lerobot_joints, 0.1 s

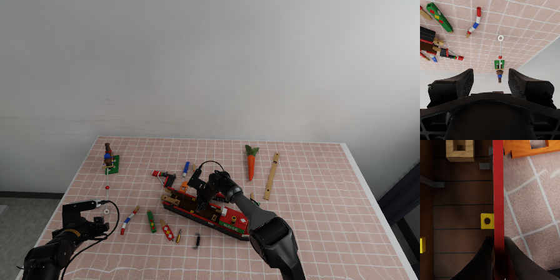R joints 32 133 -110 14 53 -44, 434 22 41, 14 33 -93, 93 -36 1, 7. L joints 15 51 -41 -4 40 4, 255 345 215, 68 13 -72, -19 98 1, 54. Camera -43 -37 890, 70 2 -71, 3 -100 0
{"right_j1.pos": 32.0, "right_j2.pos": 132.8, "right_j3.pos": -109.5, "right_j4.pos": 14.4, "right_j5.pos": 52.8, "right_j6.pos": -44.3, "right_grip.pos": 7, "left_j1.pos": 14.6, "left_j2.pos": 51.0, "left_j3.pos": -40.9, "left_j4.pos": -4.3, "left_j5.pos": 40.4, "left_j6.pos": 4.4, "left_grip.pos": 54}

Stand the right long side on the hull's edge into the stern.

{"right_j1.pos": 31.4, "right_j2.pos": 132.0, "right_j3.pos": -107.7, "right_j4.pos": 14.3, "right_j5.pos": 52.7, "right_j6.pos": -44.8, "right_grip.pos": 0, "left_j1.pos": 14.6, "left_j2.pos": 51.0, "left_j3.pos": -40.9, "left_j4.pos": -4.3, "left_j5.pos": 40.4, "left_j6.pos": 4.4, "left_grip.pos": 55}
